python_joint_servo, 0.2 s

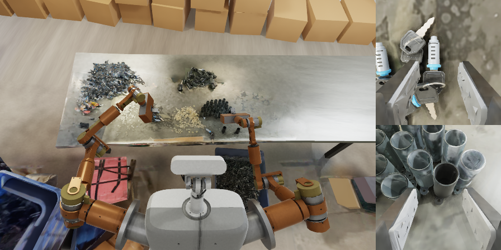R joints 155 -87 -83 -90 -1 85 7, 633 -257 51, 65 5 -76, 7 -100 0, 33. L joints -1 68 -43 -67 -68 89 43, 612 221 58, 0 -29 -96, -100 2 0, 26. Camera -130 46 1284, 49 -3 -87, -1 -100 2
right.servo_j([2.703, -1.515, -1.446, -1.574, -0.013, 1.484, 0.114])
right.gripper.move(0.033)
left.servo_j([-0.019, 1.187, -0.755, -1.166, -1.179, 1.556, 0.745])
left.gripper.move(0.026)

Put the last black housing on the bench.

right.servo_j([2.701, -1.515, -1.446, -1.571, -0.013, 1.479, 0.110])
left.servo_j([-0.025, 1.188, -0.754, -1.160, -1.180, 1.559, 0.746])
